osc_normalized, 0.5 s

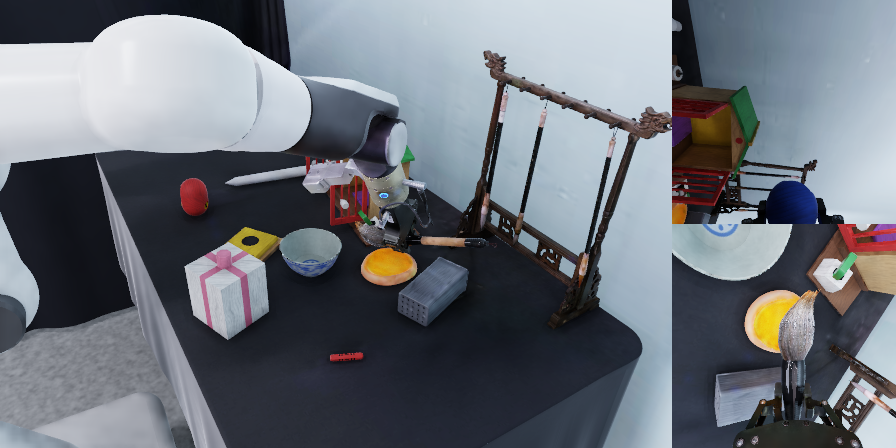R 623 -188 105, 43 22 -88, 72 51 48, 22. L 530 106 256, 95 -32 -1, 5 12 99, 56. Camera 178 -813 621, 38 75 -54, 90 -45 0

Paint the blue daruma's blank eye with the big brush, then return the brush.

[-0.218, -0.129, 0.234, -0.011, 0.042, 0.201, 0.71, -0.115, -0.212, -0.277, 0.149, -0.116, -0.202, -0.32]
